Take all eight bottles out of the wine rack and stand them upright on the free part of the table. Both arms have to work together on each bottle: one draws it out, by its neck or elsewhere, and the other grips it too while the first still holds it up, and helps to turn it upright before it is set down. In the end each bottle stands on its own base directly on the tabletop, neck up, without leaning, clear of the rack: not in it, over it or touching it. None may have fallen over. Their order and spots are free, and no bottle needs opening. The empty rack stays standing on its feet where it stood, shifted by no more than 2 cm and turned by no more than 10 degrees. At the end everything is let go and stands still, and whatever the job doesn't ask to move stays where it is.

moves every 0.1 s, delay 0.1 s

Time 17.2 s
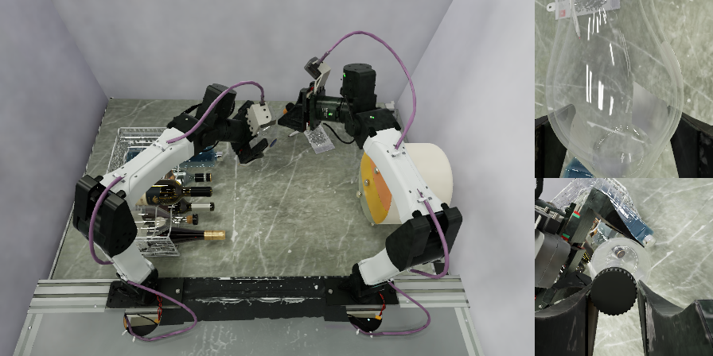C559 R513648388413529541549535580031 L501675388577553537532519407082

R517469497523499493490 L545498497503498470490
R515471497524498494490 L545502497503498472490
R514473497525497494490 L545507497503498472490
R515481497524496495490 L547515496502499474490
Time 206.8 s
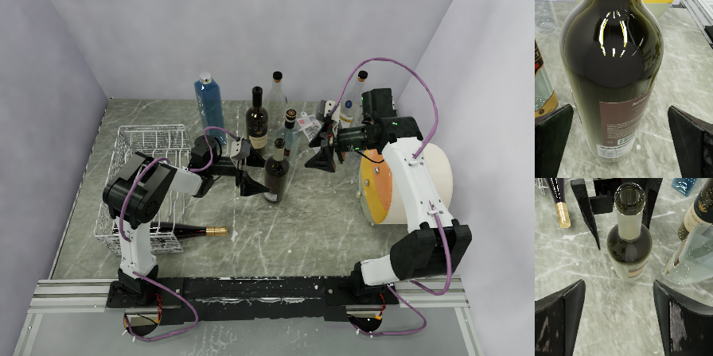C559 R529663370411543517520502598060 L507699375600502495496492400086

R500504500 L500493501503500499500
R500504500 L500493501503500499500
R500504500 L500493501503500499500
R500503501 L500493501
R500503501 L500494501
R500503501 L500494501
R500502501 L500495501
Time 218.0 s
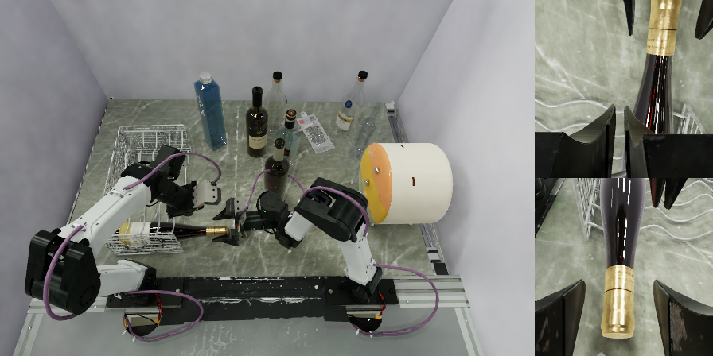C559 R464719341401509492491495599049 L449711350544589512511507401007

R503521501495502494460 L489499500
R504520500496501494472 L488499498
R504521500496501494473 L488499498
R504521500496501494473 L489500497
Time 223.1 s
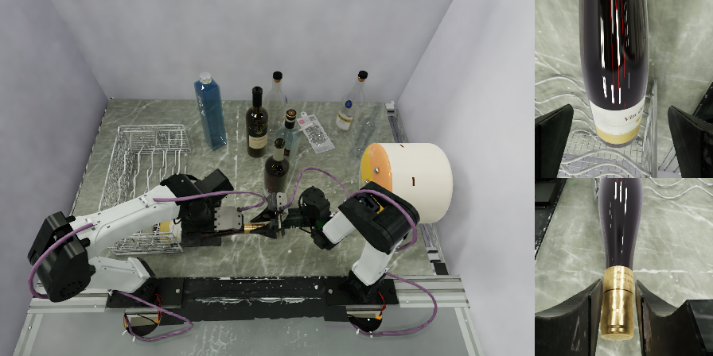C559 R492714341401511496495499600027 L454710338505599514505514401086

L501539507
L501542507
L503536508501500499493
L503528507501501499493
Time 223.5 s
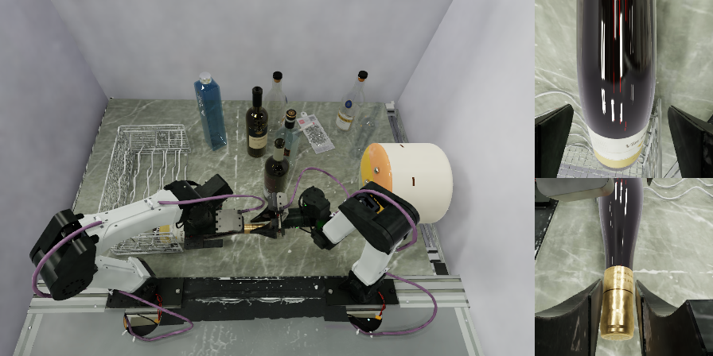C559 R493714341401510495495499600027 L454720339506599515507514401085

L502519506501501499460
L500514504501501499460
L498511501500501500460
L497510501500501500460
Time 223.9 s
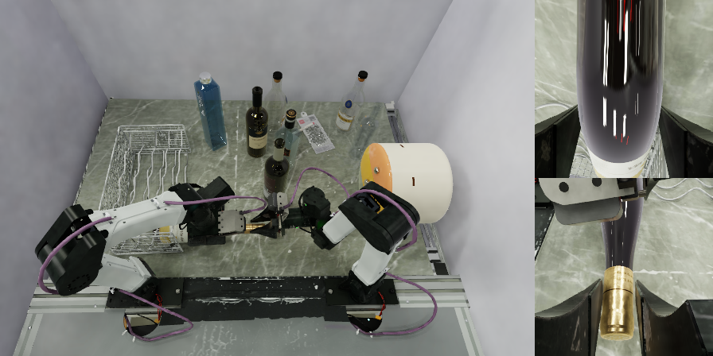C559 R493713341401510495495498600027 L455722340507598516507515401068

R506501500498501498490 L503500506502501500460
R512500500496501497490 L509490510505501499460
R522501500494501496490 L520482517507501498490
R530503500491501494490 L529474523510500497490
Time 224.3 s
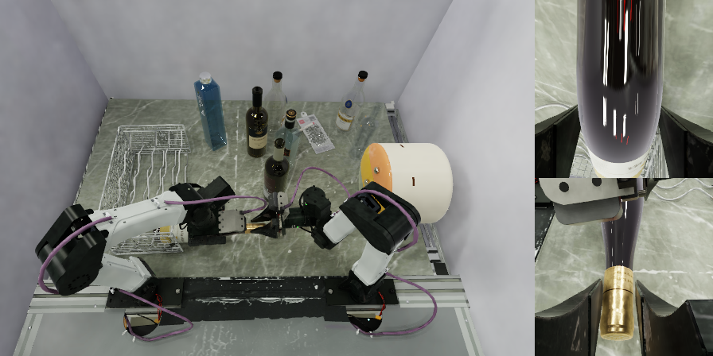C559 R494712341401510495494499600027 L457721340508598516507515401068

R535507500490501493490 L534468529512500498490
R537505500489501493490 L538467529512499495490
R539503499488501492490 L542467529512499492490
R532507496487501492490 L535472526511499492490
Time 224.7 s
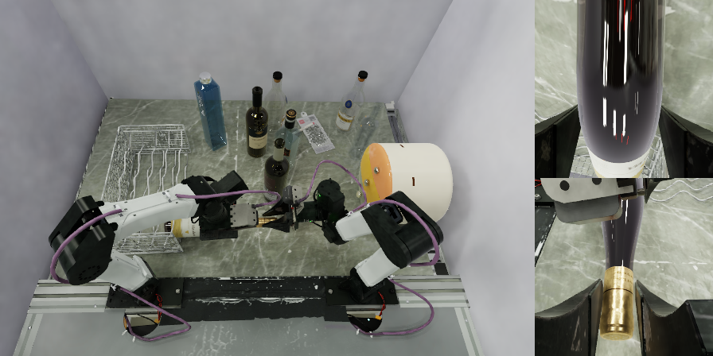C559 R504707345400509495495497600027 L467716344510598518507518402068

R528502494486501492490 L534471524511499489490
R524498495486501492490 L534470522510499486490
R524491496485501491490 L537467523510499482490
R525485495486501492490 L541464524511499479490
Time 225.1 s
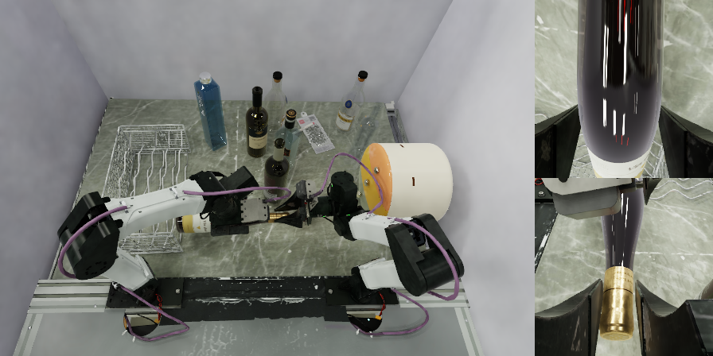C559 R512701346401511496496497600027 L475712346517596520507519402068

R523483493486501492490 L542463523510500477490
R521482490487500493490 L543462521510500475490
R519477488488500493490 L545459519510501473490
R518471486489499494490 L546454519510501471490
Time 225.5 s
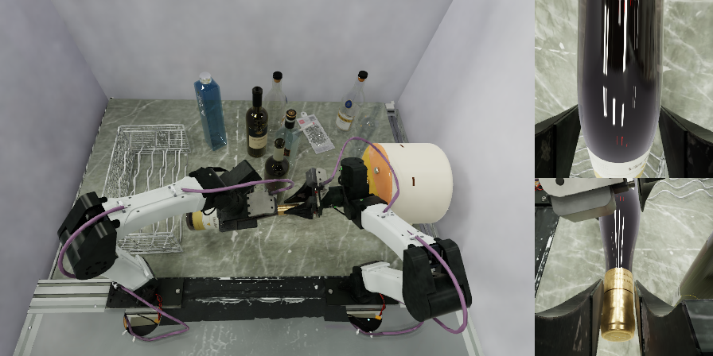C559 R517693348401514497497499600025 L481709347527594521510519402068

R516465484491499494490 L548449518511502468490
R514460483492499495490 L549445517511502465490
R511469482492498496490 L543449516511502469490
R508468479492498496490 L544448514511503467490
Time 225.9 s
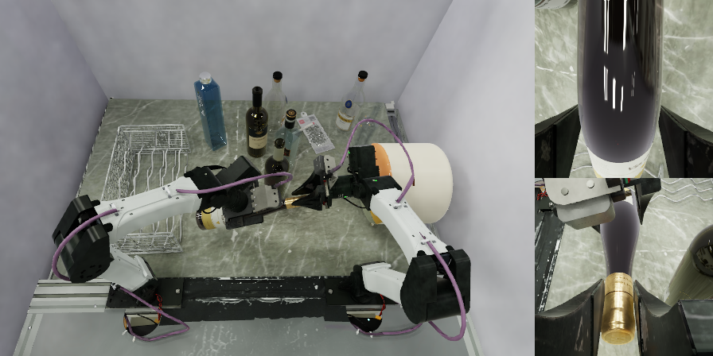C559 R521680348402518497497499600024 L489703348543587523514518403068

R505467478492498496490 L544448512511503464490
R503473479492498496490 L541451511511503466490
R500469479492498496490 L541449510511503463490
R498468478493498495478 L541447508511503462490
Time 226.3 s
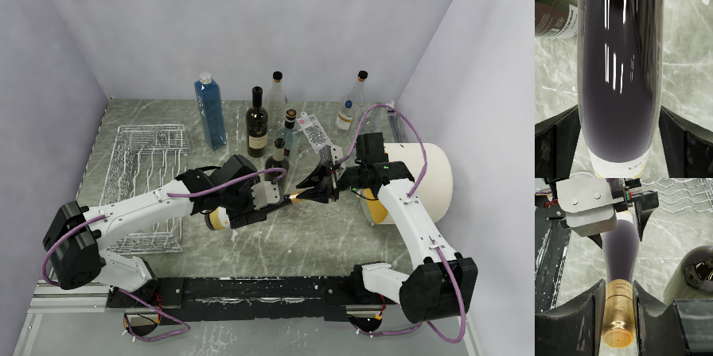C559 R522669347402517496496498600010 L493700347556580523516516403068

R499477480493499494489 L539448509511503464490
R497476479494500493500 L540440508512504460490
R495476478493501492500 L542435506514504457490
R496483481492502492500 L539437508514504460490
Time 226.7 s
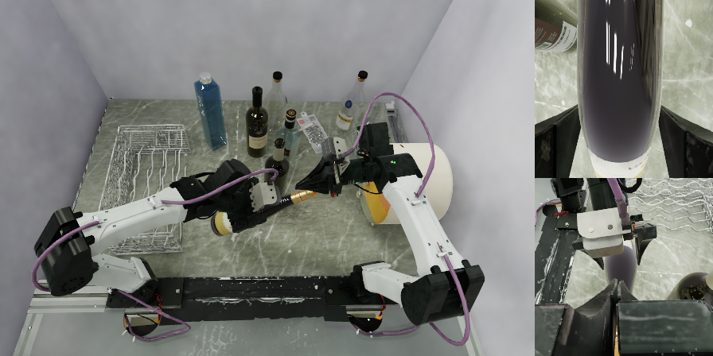C559 R519658343402516492491494599000 L496700344567571522519512403068

R500493488492504491500 L535438510514504466490
R498495490493505490500 L536434508514505463490
R498501495494505490500 L534436509515504465490
R493490491497505490500 L534434503515505460490
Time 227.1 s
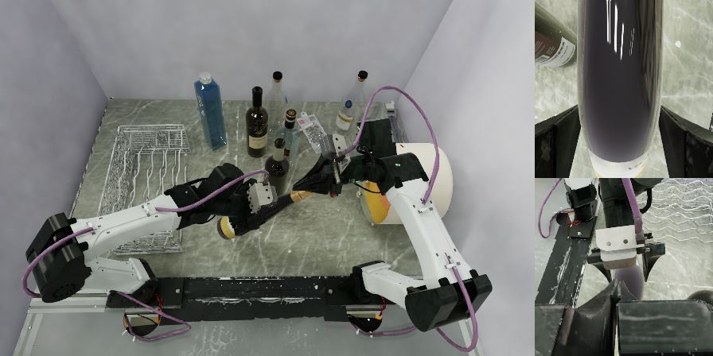C559 R517652338402517488487495599000 L499699343574563522522509403068

R497495496498506490500 L532434505515505464490
R500499499498507491500 L533432507516505466490
R504504503497508491500 L532430510516505470490
R505510505496508491500 L530430511517505471490
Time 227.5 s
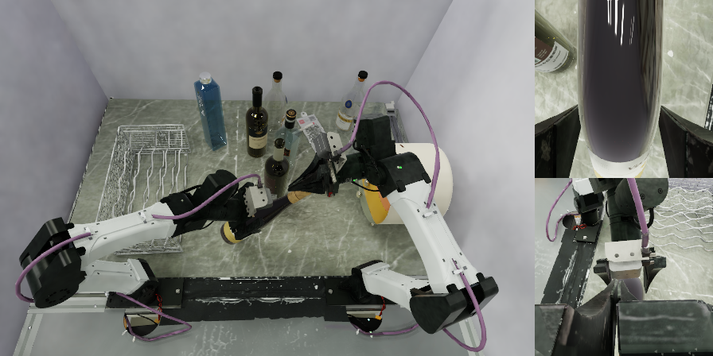C559 R515648336403518486485493599000 L499700341578558523523506403068

R505510504496508491500 L528432511516505472490
R497501499498507491500 L529431503516506465490
R497500498498507491500 L529432502516506466490
R499500499499507492500 L528432502517506467490
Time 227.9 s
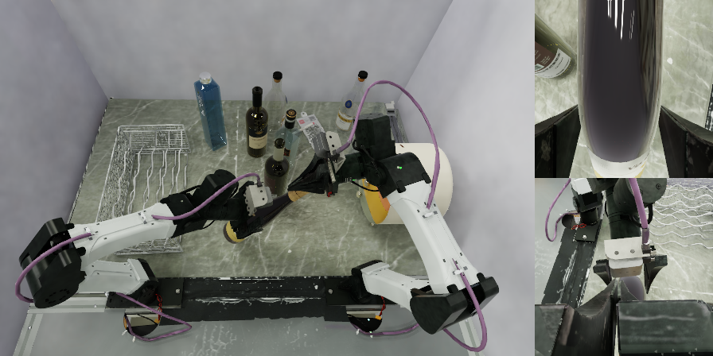C559 R513647335403519486484494599000 L500700341581553523524505403068

R504504504498509493500 L528429506517506470490
R506507506497509492500 L529427509518505471490
R505509506497508492500 L527428509517505472490
R505510507497508492500 L526430508517505473490
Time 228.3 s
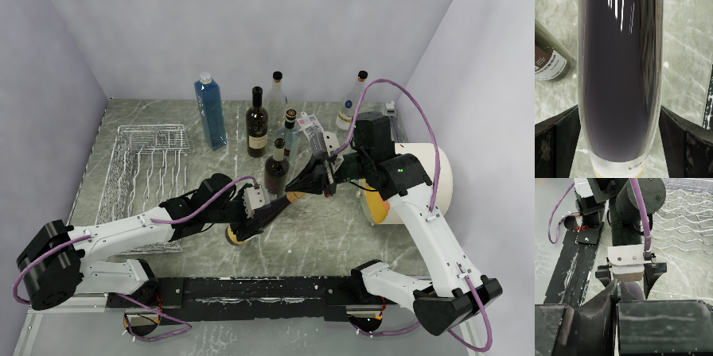C559 R513646335403519486484492598000 L501699341582552523525504403068

R505510506497508492500 L525431508517505473490
R505510506497508492500 L525430508517505473490
R505510506497508492500 L525431508517505473490
R505510506497508492500 L525431508517505473490
R505510506497508492500 L525430508517505473490
R505510505496508493500 L525431508517505473490
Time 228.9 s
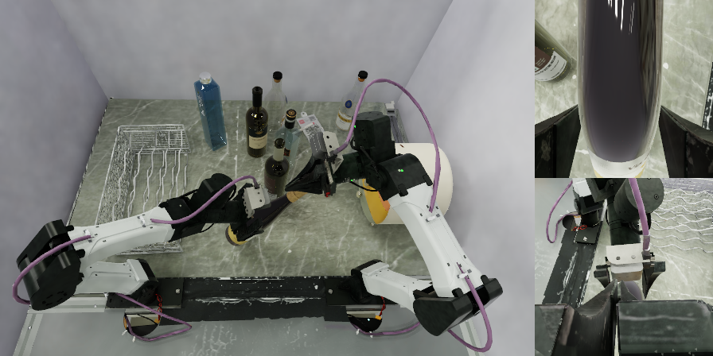C559 R513646335403520488486492599000 L501699341582552523525504403068

R505509504496506494500 L525431508517505473490
R500500500500500500500 L500500500500500500490
R500500500500500500500
L501498501
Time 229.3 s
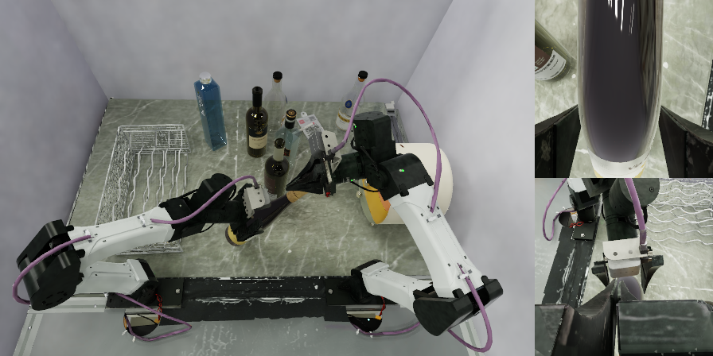C559 R513646336403522490488494599000 L498703339579557522525502403068

L509485505504501493490
L511482506505501492490
L511482506505501492490
R502502506495504503540 L511482506505501492490
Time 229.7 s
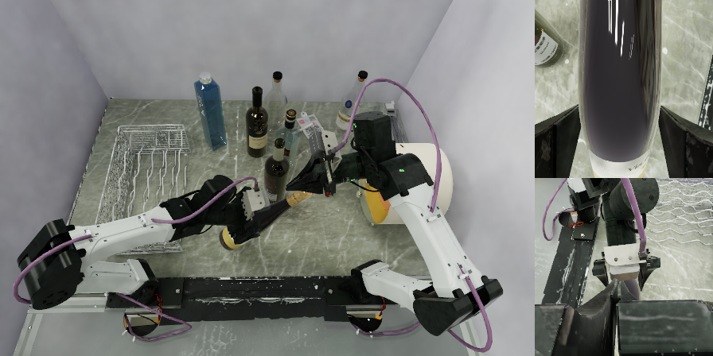C559 R513646336403522490488494599000 L498703339579558522526501403068

R503504511489509506540 L511482506505501492490
R505511517484512509540 L511482506505501492490
R507516521481514510533 L511482506505501492490
R505517525481514511529 L511483506505501492490
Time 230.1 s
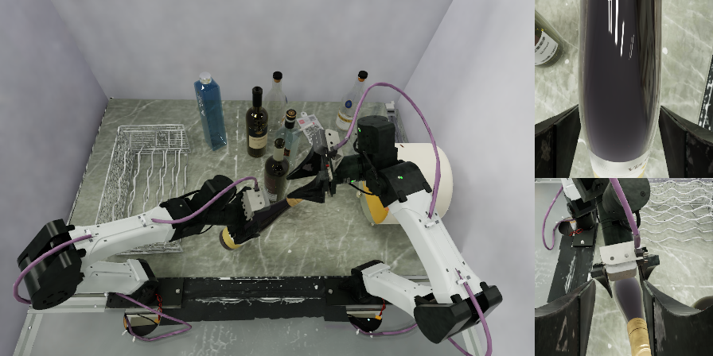C559 R514649338401517495496502600047 L498703339579558522526501403068

R504518528482514511518 L511483506505501492490
R502521523484513511500 L511483505505501492490
R502523519487512510500 L511483505505501492490
R501523511492509507500 L511483505505501492490
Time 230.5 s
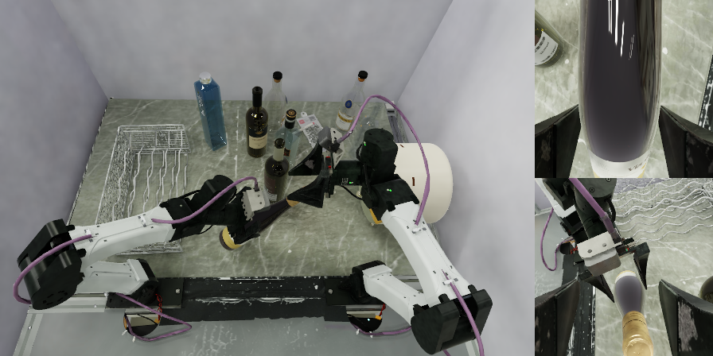C559 R515658344400507506507524597070 L498703339579558522526501403068

R502520508497508505500 L511483506505501492490
R502516507500506503500 L511483506505501492490
R502517506501506501500 L511483505505501492490
R502516506501506501500 L511483505505501492490
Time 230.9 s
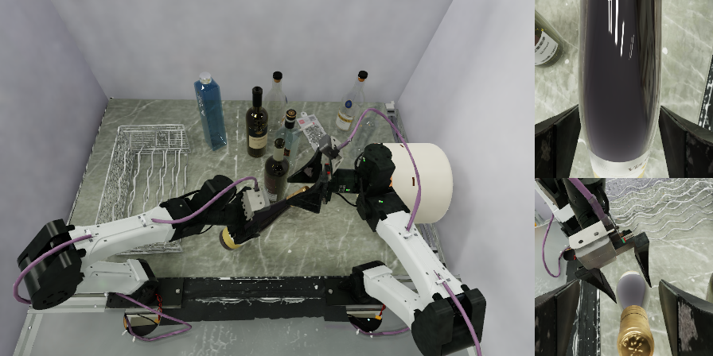C559 R515663344400503507508527596070 L498703339579558522526501403068

R502517505500506500500 L511483506505501492490
R502517504500505500500 L511483506505501492490
R501516505500505500500 L511483505505501492490
R501517505499505500500 L511483505505501492490
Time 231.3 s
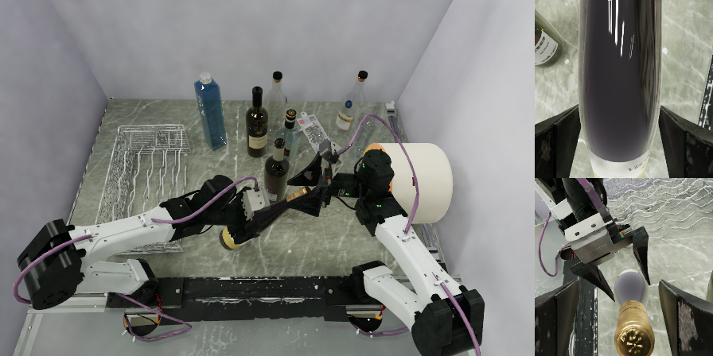C559 R515666343400502508508526596070 L498703339579558522526501403068

R501517504499505499500 L511483505505501492490
R502515505499505499500 L511483505505501492490
R502511505499505499500 L511483505505501492490
R502511506499505499500 L510484506505501492490
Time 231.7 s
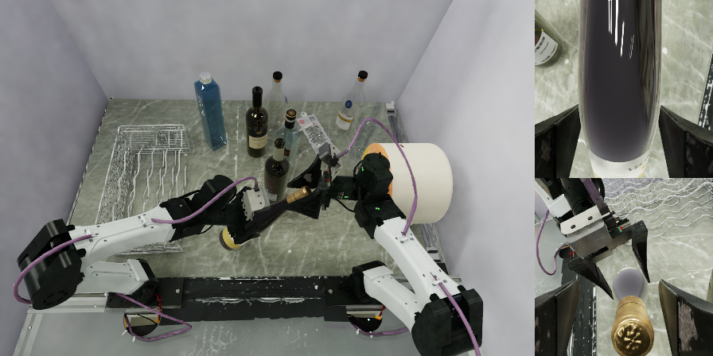C559 R516668343400502508509527596070 L498703339579558522525501403068

R502510506499505499500 L510484506505501492490
R502510506499505499500 L509485506505501493490
R502510506499505499500 L508487504504501494490
R502510506499505499500 L506489504503501495490
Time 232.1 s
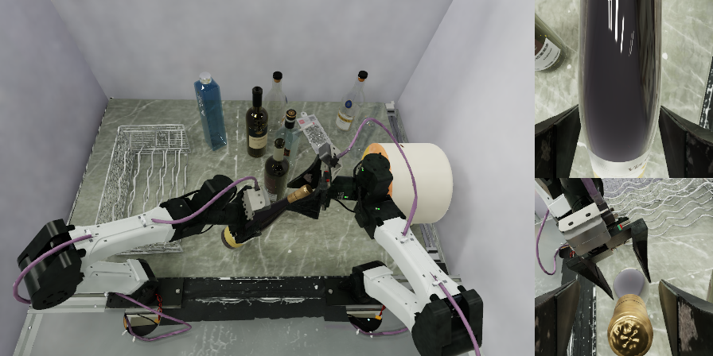C559 R516668343400502508509527596070 L499702339580556522525502403068

R502510506499505499500 L506489504503501495490
R501509505499504499500 L506489504503501495490
R501505504500503500500 L506489503503501495490
R500502503 L507489503503501495490
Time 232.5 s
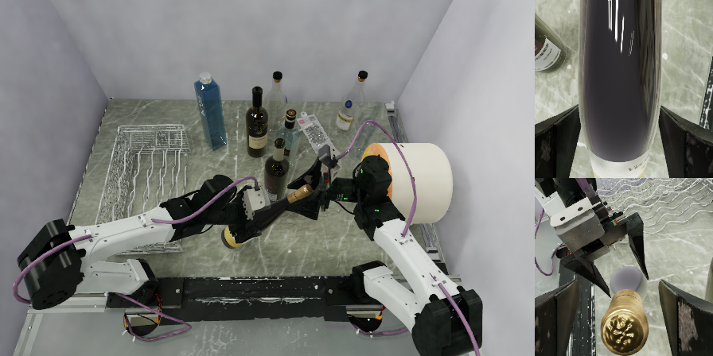C559 R516670344401503511512528595070 L499702340580556522525502403068

R500501502 L506489503503501495490
L506489504503501495490
L506489504503501495490
L506489504503501495490
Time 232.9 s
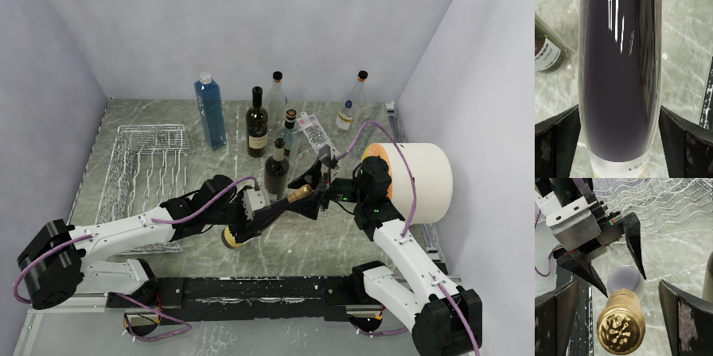C559 R516670344401503512512527595070 L499702340580556522525502403068

L506489503503501495490
R500501502500500500477 L507489503503501495490
R501501503500500500477 L506489503503501495490
R500501503500500500460 L506490503503501495490
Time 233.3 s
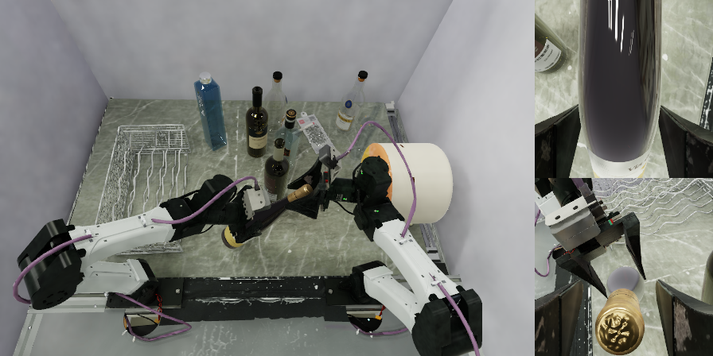C559 R516670344401503512513527596056 L499702340580555522525502403068

R500502502499500500460 L505490503503501495490
R500502502499500500460 L505490502503501496490
R500502499499499500472 L505491503503501496490
R500502499499499499472 L505491503503501496490
